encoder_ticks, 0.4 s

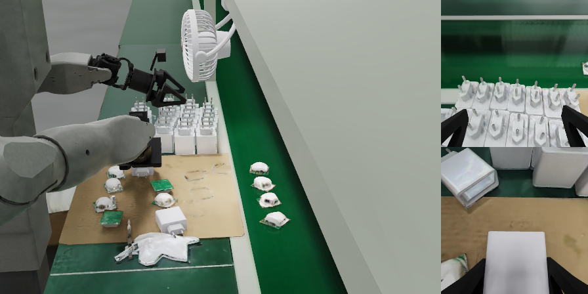R joints -30 -46 78 111 -21 -27 25, 338 37 32, 1 71 -70, 100 -1 1, 54. L joints -31 3 2 -125 4 26 -1, 443 235 133, 93 -1 -37, -1 -100 0, 89. Camera 423 -1192 678, 8 89 -44, 100 -9 0
1703,1519,2931,3311,1804,1745,2335,54,1690,2083,2068,624,2093,2340,2042,89

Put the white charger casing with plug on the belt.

1706,1498,2907,3330,1774,1799,2342,48,1690,2083,2068,624,2093,2340,2042,89
